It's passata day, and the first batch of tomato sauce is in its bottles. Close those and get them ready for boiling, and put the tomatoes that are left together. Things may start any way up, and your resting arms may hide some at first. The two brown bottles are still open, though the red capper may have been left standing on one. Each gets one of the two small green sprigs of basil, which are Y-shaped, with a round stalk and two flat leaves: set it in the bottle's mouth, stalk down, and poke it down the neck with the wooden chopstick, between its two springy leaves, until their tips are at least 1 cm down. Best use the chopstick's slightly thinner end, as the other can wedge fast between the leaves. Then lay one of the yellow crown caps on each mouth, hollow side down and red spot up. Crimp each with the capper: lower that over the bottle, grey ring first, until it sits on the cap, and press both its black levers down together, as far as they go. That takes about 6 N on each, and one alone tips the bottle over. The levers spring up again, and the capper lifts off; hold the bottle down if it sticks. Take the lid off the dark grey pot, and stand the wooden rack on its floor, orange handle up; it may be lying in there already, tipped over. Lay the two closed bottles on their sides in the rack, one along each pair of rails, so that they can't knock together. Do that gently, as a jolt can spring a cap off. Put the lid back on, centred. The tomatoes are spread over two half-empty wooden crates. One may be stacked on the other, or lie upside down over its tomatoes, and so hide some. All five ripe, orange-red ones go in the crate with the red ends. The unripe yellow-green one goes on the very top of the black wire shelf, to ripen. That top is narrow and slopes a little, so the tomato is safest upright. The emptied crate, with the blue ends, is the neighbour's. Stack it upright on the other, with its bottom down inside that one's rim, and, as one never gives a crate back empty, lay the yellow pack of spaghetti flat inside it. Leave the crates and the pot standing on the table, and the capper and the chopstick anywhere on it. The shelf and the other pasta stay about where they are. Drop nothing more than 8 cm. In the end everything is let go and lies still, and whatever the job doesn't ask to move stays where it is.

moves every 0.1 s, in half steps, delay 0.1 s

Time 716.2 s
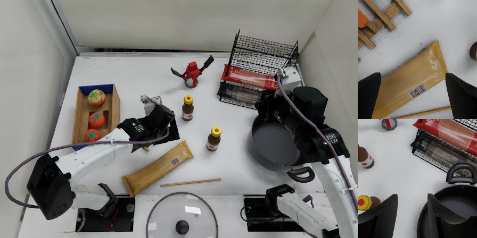C561 R563659354473538589596501528036 L488706345515579560597477506080

L557498506555536495500
L557496506555536495500
L558492504555536492500
L558490504555536492500
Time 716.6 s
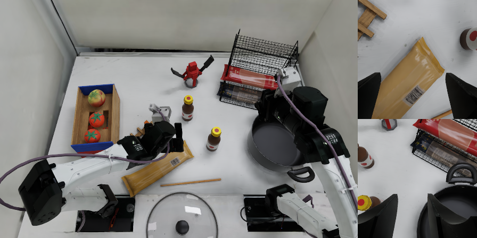C561 R563659354473538589596501528036 L494709341529565570595476482080

L559488500556536490500
L560484498554536489500
L561482496555536487500
L562476495556536486500
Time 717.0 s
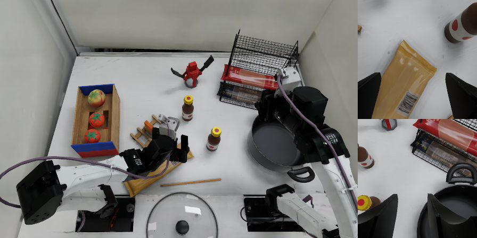C561 R563659354473538589596501528036 L500711338545550574589481459080

L562478492556536486500
L562482488554538486500
L560482484554540486500
L563478483552540485500
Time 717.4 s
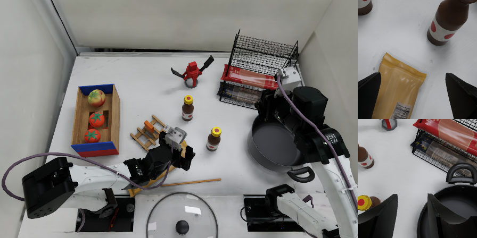C561 R563659354473538589596501528036 L506713336559534574580489441080

L566474483551540482500
L564470496541530483500
L556468507531522483500
L547466513524514483500
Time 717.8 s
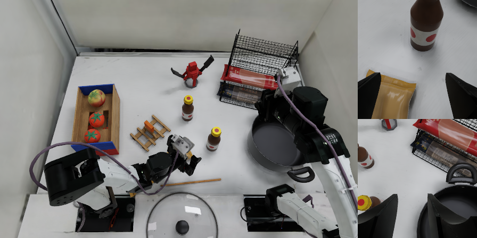C561 R563659354473538589596501528036 L513716334570522568569499428080

L542466517520510485500
L537468516518508485500
L532470517514506488500
L526476518512504489500
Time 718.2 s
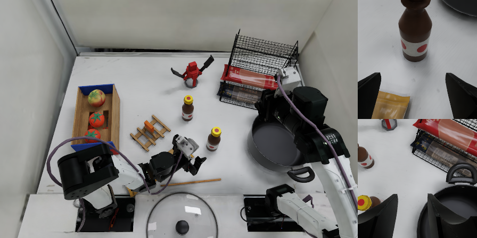C561 R563659354473538589596501528036 L518715335574517565566501425080

L526480518510502490500
L526484518509502491500
L521486515509502491500
L517484514509502491500
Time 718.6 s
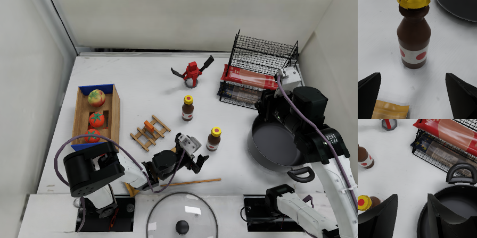C561 R563659354473538589596501528036 L521715337575515565565501424080

L513484509509502491500
L511484508507502493500
L511482508509502491500
L511482508509502494500
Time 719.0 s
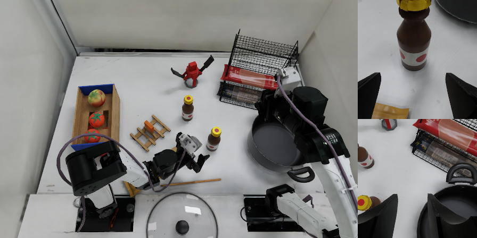C561 R563659354473538589596501528036 L521715337575515565565501424080

L510484507509502494500
L510484507509502494500
L510486507507502493500
L510486507507502493500
L510486507507502493500
L510486507507502493500
L510486507507502493500
L507484507507500493500
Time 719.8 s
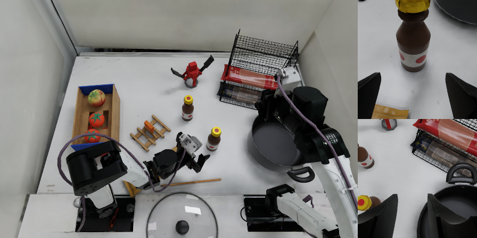C561 R563659354473538589596501528036 L522715337575514564565501424080

L505482506506500495500
L505484503505500493500
L503488502
L503490502
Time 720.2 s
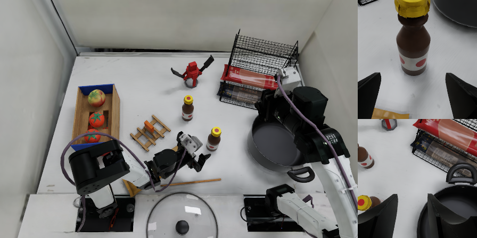C561 R563659354473538589596501528036 L522714338576512564565502424080

L502494501
L502496501
L502496501
L502496501
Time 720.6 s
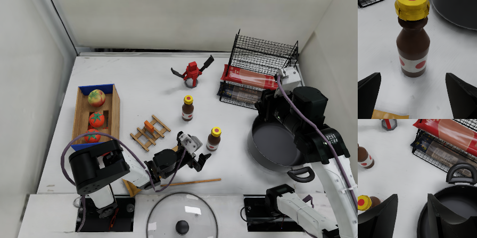C561 R563659354473538589596501528036 L522714338576511564565501424080

L500496503
L500496503
L502496501
L502496501
L502496501
L511500508
L521502515
L535506527503502500500
L539508532
L532504527
